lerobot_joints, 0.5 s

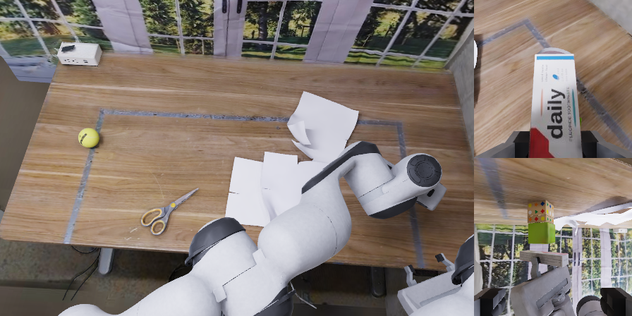R joints -34 27 -39 -154 90 74 50, 273 -479 140, 93 37 0, -37 93 0, 77. L joints -58 56 3 -64 6 138 20, 483 -429 156, 28 -20 -94, -58 -82 0, 34. Camera 68 -6 1128, 44 2 -90, 6 -100 0
{"right_j1.pos": -34.1, "right_j2.pos": 26.6, "right_j3.pos": -39.0, "right_j4.pos": -153.5, "right_j5.pos": 89.7, "right_j6.pos": 73.6, "right_j7.pos": 50.1, "right_grip.pos": 98, "left_j1.pos": -57.6, "left_j2.pos": 55.7, "left_j3.pos": 3.3, "left_j4.pos": -63.9, "left_j5.pos": 6.5, "left_j6.pos": 138.3, "left_j7.pos": 19.9, "left_grip.pos": 44}

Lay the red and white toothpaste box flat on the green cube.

{"right_j1.pos": -34.1, "right_j2.pos": 26.6, "right_j3.pos": -39.0, "right_j4.pos": -153.5, "right_j5.pos": 89.7, "right_j6.pos": 73.6, "right_j7.pos": 50.1, "right_grip.pos": 99, "left_j1.pos": -57.5, "left_j2.pos": 56.2, "left_j3.pos": 3.1, "left_j4.pos": -63.5, "left_j5.pos": 6.6, "left_j6.pos": 138.3, "left_j7.pos": 19.7, "left_grip.pos": 37}
